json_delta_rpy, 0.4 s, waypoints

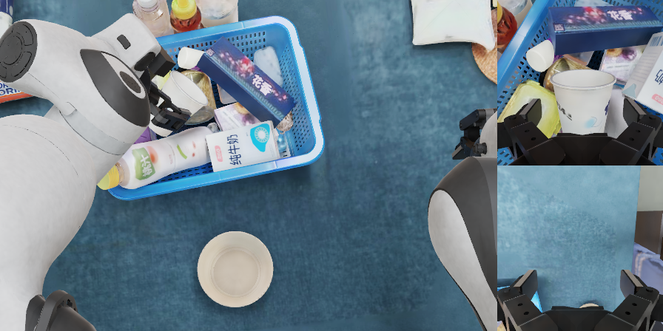R 325 -253 320, 0 1 -100, -100 1 0, 85. L 559 117 139, 20 -40 -89, -84 -54 5, 85. Camera 161 22 1031, 29 -2 -96, -8 -100 0

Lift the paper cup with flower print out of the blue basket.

{"left": {"position": {"x": 8.2, "y": -16.2, "z": -28.3}, "rotation": {"roll": -1.0, "pitch": 0.6, "yaw": -0.6}}}
